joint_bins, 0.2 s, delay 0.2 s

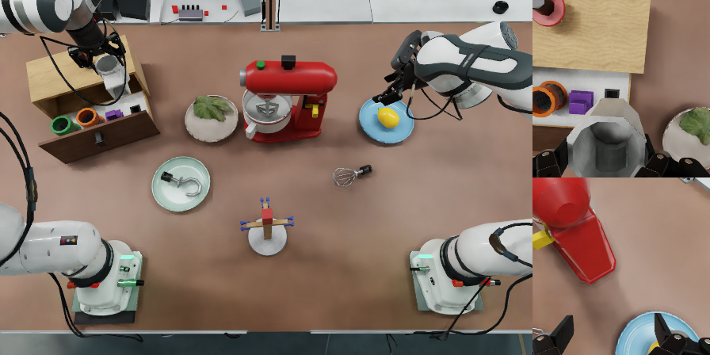R joints 6 -11 12 -145 48 148 -77, 487 -322 245, 26 45 -86, 85 -53 -2, 86. L joints 3 4 -6 -116 -1 117 -26, 558 505 271, -3 -3 -100, 40 -92 1, 73. Camera -106 22 1058, 36 1 -93, 0 -100 -1

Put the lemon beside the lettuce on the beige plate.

129 137 122 119 156 146 109 248 128 133 128 122 129 139 127 94
